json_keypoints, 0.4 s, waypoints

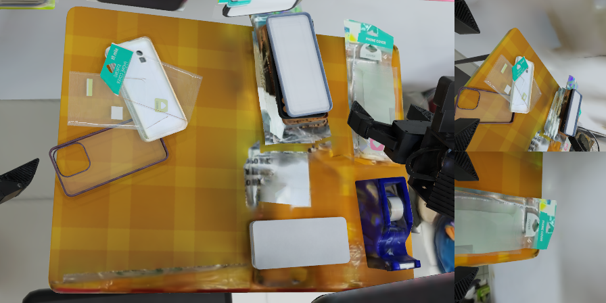R 417 -340 16, 65 -2 -76, -4 -100 -1, 103. L 344 246 139, 45 -64 -62, -82 -57 0, 103. Camera 154 194 903, 19 -27 -94, -6 -96 27
{"right": {"points": [339.1, -338.0, 107.4, 419.6, -278.9, 16.8, 415.1, -401.8, 16.1]}, "left": {"points": [289.6, 323.7, 213.3, 293.2, 211.0, 139.2, 393.9, 281.6, 139.0]}}

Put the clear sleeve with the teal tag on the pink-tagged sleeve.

{"right": {"points": [311.0, -329.2, 176.9, 385.8, -261.5, 87.4, 392.9, -384.3, 85.1]}, "left": {"points": [289.6, 323.7, 213.4, 293.4, 211.1, 139.4, 394.1, 281.6, 139.2]}}
